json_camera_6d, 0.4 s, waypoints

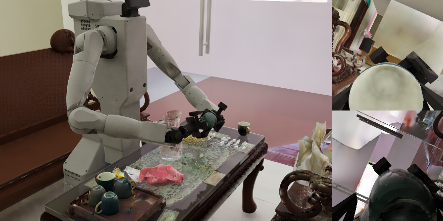R 199 48 1776, 79 -37 50, 37 92 10, 89. L 216 48 1794, -34 -4 -94, -77 -57 30, 75. Camera 912, 0 -94 -34
{"right": {"position": [0.199, 0.048, 1.776], "rotation": [0.497, -0.106, -0.861, 0.367, 0.925, 0.098], "gripper": 0.089}, "left": {"position": [0.216, 0.048, 1.794], "rotation": [0.544, -0.823, -0.163, -0.769, -0.566, 0.296], "gripper": 0.075}}

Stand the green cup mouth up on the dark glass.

{"right": {"position": [0.108, 0.082, 1.683], "rotation": [0.549, -0.194, -0.813, 0.193, 0.976, -0.103], "gripper": 0.090}, "left": {"position": [0.272, 0.022, 1.941], "rotation": [0.358, -0.809, -0.467, -0.855, -0.485, 0.185], "gripper": 0.034}}
